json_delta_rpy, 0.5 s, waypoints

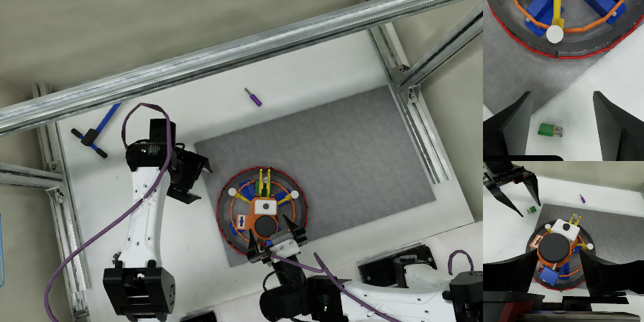R 210 8 138, 95 11 -28, 13 -99 7, 85. L 367 142 91, -8 -18 -98, -78 63 -5, 70. Camera 233 70 956, 18 -5 -98, -28 -96 0

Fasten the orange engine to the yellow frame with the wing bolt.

{"right": {"position": {"x": -20.4, "y": 6.3, "z": 21.3}, "rotation": {"roll": 2.8, "pitch": -0.3, "yaw": 0.4}, "grip": 1.00}, "left": {"position": {"x": 68.6, "y": 41.1, "z": -33.6}, "rotation": {"roll": 10.2, "pitch": -5.6, "yaw": -10.1}, "grip": 0.82}}
